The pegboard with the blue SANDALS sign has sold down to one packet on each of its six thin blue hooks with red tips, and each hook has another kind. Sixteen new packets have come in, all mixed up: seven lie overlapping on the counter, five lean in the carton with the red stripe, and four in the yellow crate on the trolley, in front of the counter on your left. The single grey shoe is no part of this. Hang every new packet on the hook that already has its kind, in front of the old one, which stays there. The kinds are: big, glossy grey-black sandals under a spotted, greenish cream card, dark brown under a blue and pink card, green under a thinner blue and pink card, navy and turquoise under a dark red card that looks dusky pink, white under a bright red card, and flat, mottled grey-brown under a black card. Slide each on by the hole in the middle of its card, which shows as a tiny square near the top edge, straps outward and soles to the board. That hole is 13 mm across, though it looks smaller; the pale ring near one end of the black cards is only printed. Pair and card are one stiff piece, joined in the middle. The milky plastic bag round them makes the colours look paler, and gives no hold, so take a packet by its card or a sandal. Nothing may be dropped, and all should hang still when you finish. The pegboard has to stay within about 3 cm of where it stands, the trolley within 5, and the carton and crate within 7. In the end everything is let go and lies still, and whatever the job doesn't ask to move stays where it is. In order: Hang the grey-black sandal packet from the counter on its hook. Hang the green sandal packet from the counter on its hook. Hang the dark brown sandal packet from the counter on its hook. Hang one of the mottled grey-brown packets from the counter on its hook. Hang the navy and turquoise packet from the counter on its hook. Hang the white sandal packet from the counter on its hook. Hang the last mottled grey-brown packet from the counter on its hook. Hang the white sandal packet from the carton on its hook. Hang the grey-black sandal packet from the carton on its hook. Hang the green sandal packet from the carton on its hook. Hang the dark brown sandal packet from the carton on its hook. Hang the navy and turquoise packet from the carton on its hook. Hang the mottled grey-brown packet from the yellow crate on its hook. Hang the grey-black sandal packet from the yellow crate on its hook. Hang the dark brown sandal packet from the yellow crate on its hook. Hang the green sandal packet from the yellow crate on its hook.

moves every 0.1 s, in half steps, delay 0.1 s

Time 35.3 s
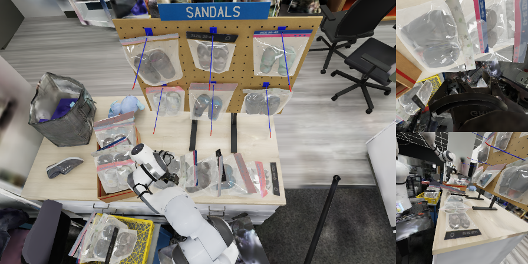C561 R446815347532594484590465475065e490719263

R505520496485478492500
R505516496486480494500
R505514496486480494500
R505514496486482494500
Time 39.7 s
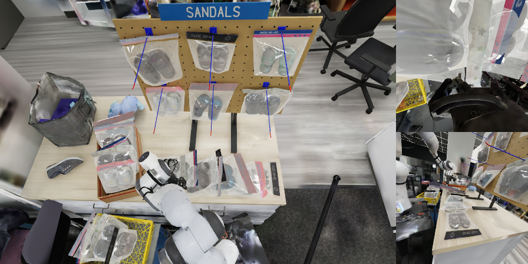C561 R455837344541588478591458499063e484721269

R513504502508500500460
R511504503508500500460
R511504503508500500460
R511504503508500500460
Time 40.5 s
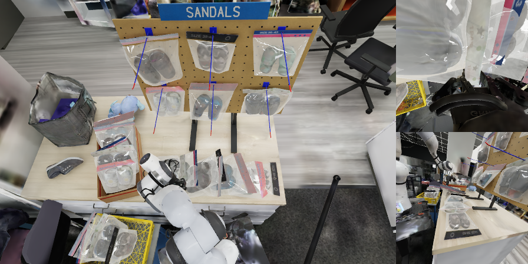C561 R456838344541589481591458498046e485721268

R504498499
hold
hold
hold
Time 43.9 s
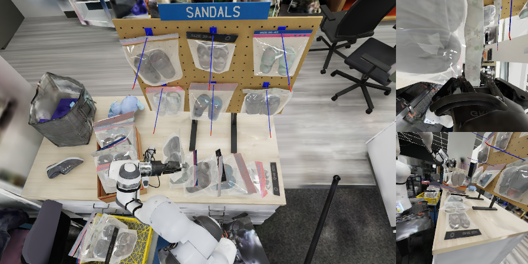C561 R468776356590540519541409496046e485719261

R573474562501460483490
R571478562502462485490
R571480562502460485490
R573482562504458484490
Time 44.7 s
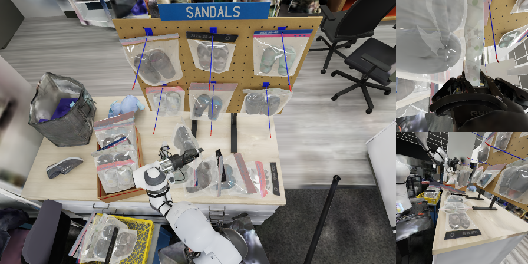C561 R489769374583523551527404500046e503716251

R562496519507466489490
R565494516509464489490
R577492512511462486490
R590494507511462486490
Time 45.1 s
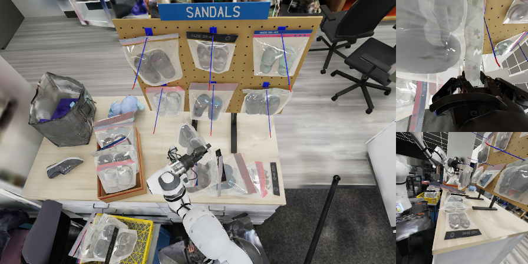C561 R499767379575514564520402498046e513717243

R566498497506472492490
R566498491507474494490
R564494491506474492490
R553494497504478493490
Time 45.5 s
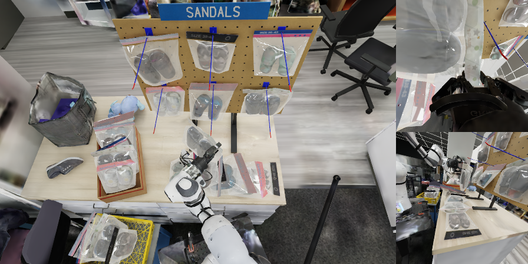C561 R511766380567507574514401497046e523720233

R567494493502480493490
R572492491500480494490
R567490493500482492490
R576490490497482490490
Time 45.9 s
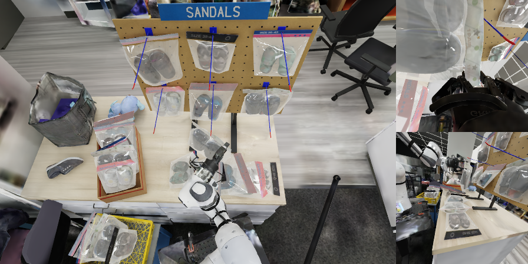C561 R522766379560502580510401496046e529724224

R580488489497482489490
R578488489495482489490e513532438
R585490485493484490490e505530440
R589490484493484490490
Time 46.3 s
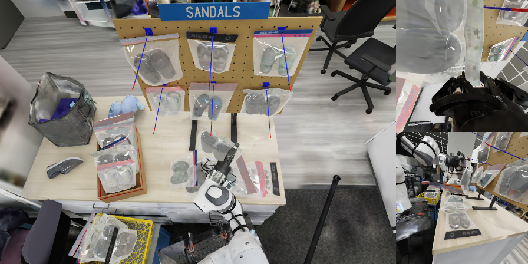C561 R534764378553500585506400497046e531728215

R588490486493486490490
R590488488491486492490
R592486487489486493490e503516474
R588486488489486493490e501512483
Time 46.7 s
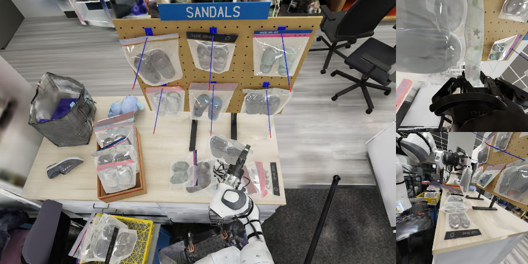C561 R547764374547501588502400500046e531732208

R594486486489488493490
R596490486488490495490
R592492487489490497490
R592494485487490498490
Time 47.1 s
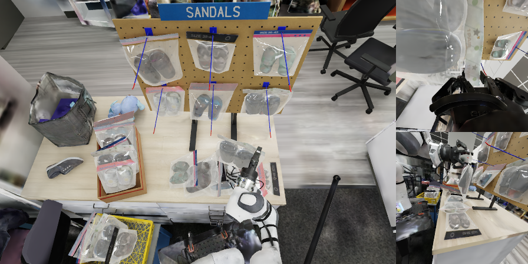C561 R560763370543504590500400505046e530734204

R595494482487490498490
R594496480487490498490
R598496477487490500490e541518504
R596496478485490500490e542518508
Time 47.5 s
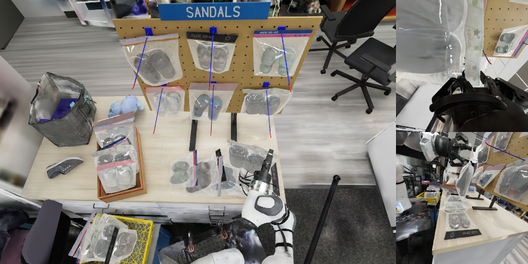C561 R573764366539510591500401511046e532736203

R589496482488490502490
R561494494492490500490
R549488504492490500490
R541484511492490500490
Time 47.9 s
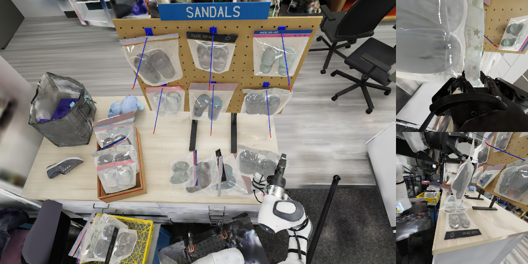C561 R585764360537516592501401516046e535738202

R541484513492492500490
R542486515492494500490
R538482522492494500490
R533476528493494498490
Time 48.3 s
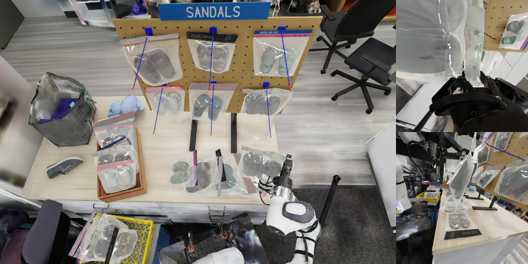C561 R590762359534518592502402518046e537738203

R525474534493496498490
R519474536495498497490
R512484532
R509490529
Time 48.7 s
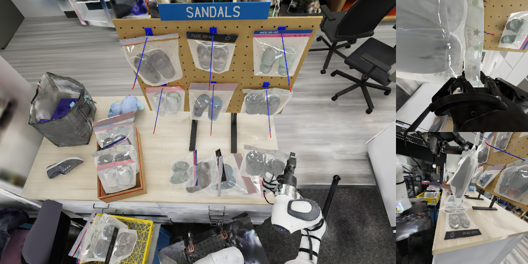C561 R593759360533519592501402519046e537737206

R505494524
R504494522
R504494520
R504494520
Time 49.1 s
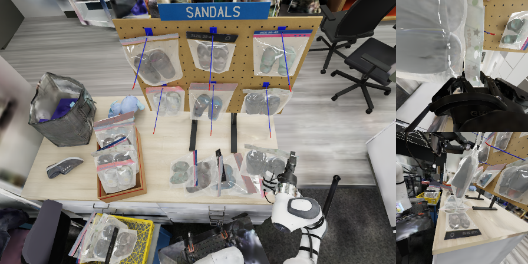C561 R593758361534519592500402520046e537735208

R506496519
R505498515
R504500507
hold
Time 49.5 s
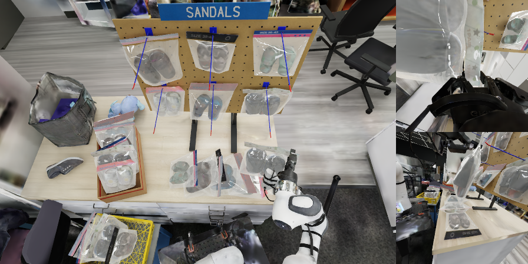C561 R594757363533520592501402521046e538734210

R501502496
R501502496
R501502496
R499500496
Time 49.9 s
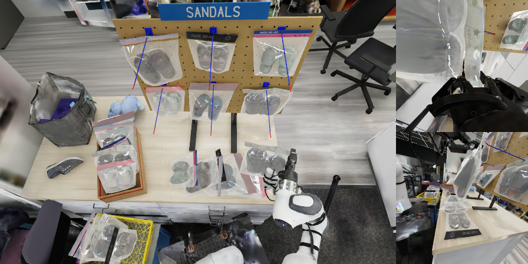C561 R594758363533521592501402522046e538734211

R497498497
R497498497
R497498497
R497498497
R497498497
R497500497
hold
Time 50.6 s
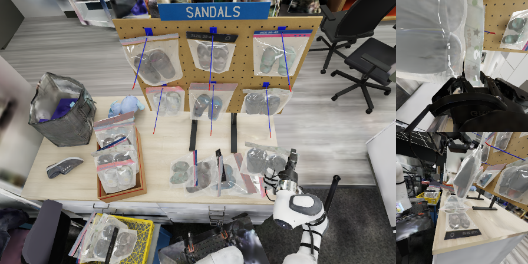C561 R594757363533520592501402521046e538734211

R496502499
hold
hold
hold
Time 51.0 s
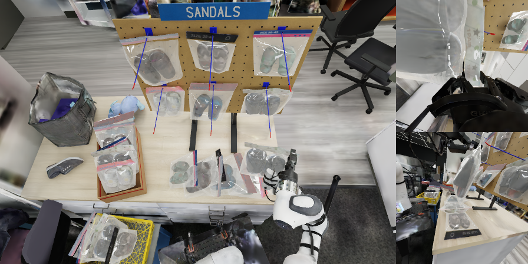C561 R594758363532520592501402521046e538735210

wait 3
R502492501
R501486502
R500472506
R501460510
R500450515
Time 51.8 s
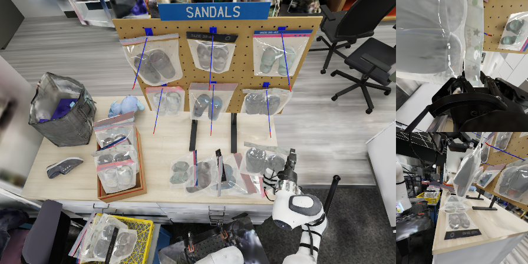C561 R593756363532519593501402520046e537734210

R501446518
R503456524
R505466530494500502490
R507482529492500502490
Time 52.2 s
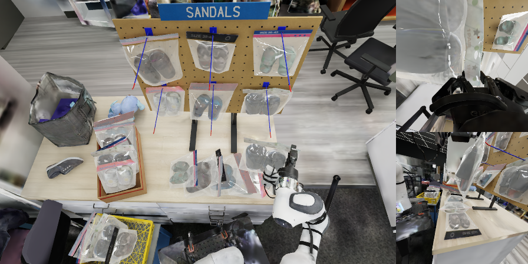C561 R592747365533517593500402519046e535732212

R506492527494500502490
R505498524
R503500518
R503498516
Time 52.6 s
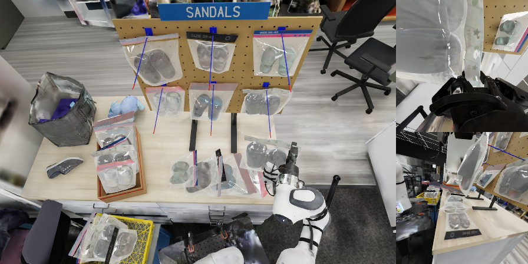C561 R593746366533519592499402520046e534730215

R502498514497500505490
R502498514497500505490
R502498514
R502500512
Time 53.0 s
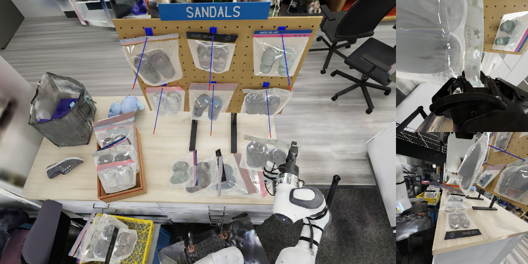C561 R592746367533520592500402521046e533729217

R502502508
R504504501
R503504497
R503502495
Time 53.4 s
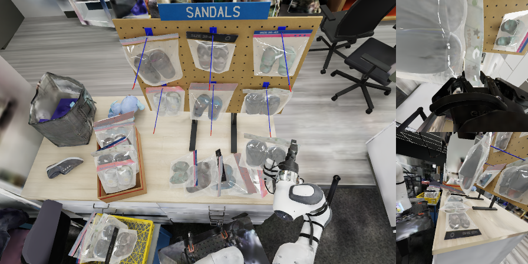C561 R593746369533521592501402522046e533727219

R501500496
R499498496
R497498497
R497496497
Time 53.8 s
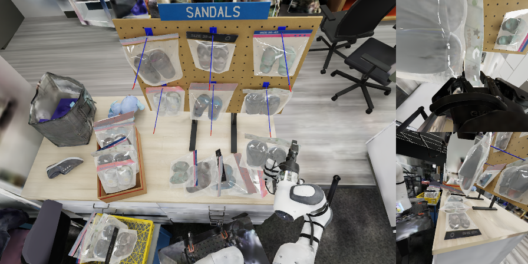C561 R593747369533521592501403522046e533727219

R497498497
R496498499
R496500499
R496502499
R498502499
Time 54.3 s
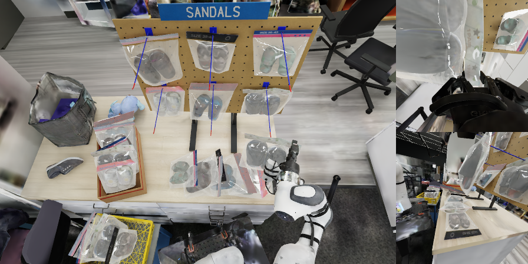C561 R593746368533521592501402521046e533728219

R498504499
hold
hold
hold
hold
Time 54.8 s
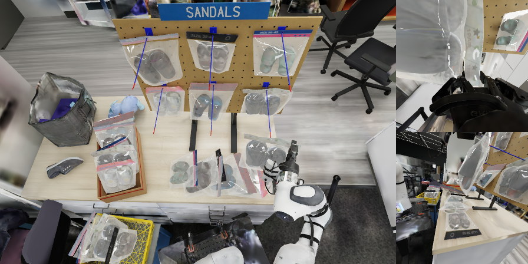C561 R593746368532521592501402522046e533728219

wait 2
R502498501
R503498503
R502498508
R503496510502500499490
R504496513
R503496516
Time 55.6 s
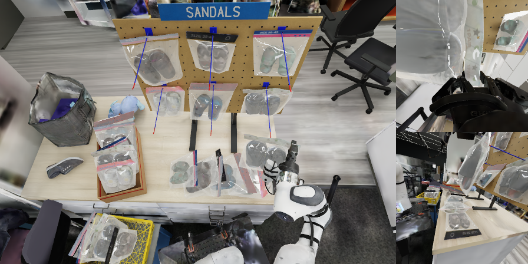C561 R592746369532521592501402522046e533728219

R505496515
R507496515
R510496514
R511494516
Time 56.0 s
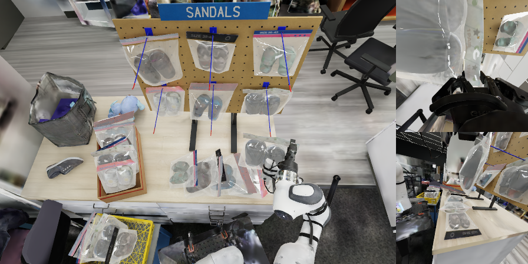C561 R592746370532520593501402521046e534728219

R511494517
R511494517
R512496519
R512498519
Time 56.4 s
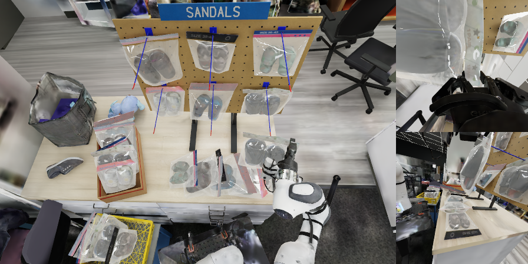C561 R592746371531520593501402521046e535728220

R513498517
R511498516
R510496514
R510496512
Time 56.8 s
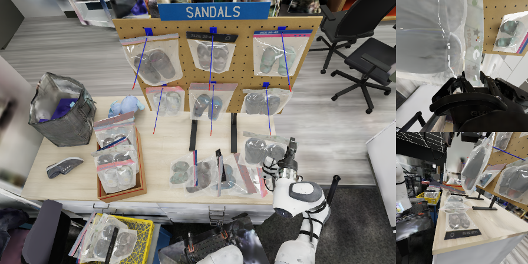C561 R592747372531520593501402520046e536728220

R510496512
R510496512
R509496510
R509498508
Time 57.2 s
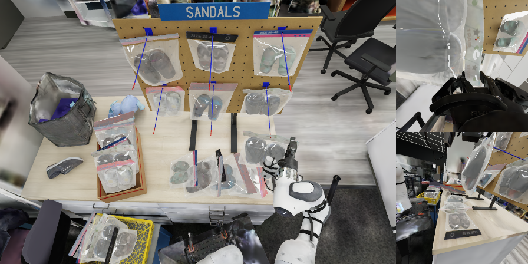C561 R592746373532520593501402520046e536728221

R506500505
hold
hold
hold
